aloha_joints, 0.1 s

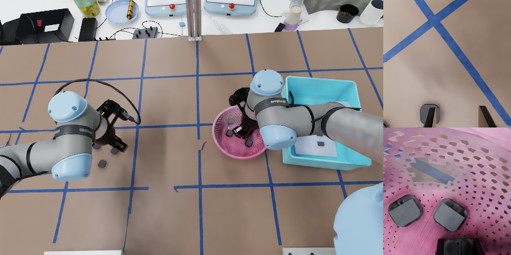R joints 96 -68 116 -138 -91 -21, 499 -183 20, -1 0 -100, 46 -89 0, 29. L joints -84 -96 -130 -39 88 41, 453 275 72, 9 -5 -99, -58 -81 -1, 42. Camera 167 -10 806, 42 4 -91, -2 -100 -5
[-1.462, -1.683, -2.269, -0.687, 1.530, 0.719, 0.48, 1.682, -1.188, 2.027, -2.401, -1.581, -0.368, 0.34]

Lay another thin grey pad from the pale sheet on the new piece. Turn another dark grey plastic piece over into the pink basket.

[-1.458, -1.725, -2.239, -0.726, 1.572, 0.724, 0.48, 1.682, -1.187, 2.034, -2.416, -1.582, -0.368, 0.51]
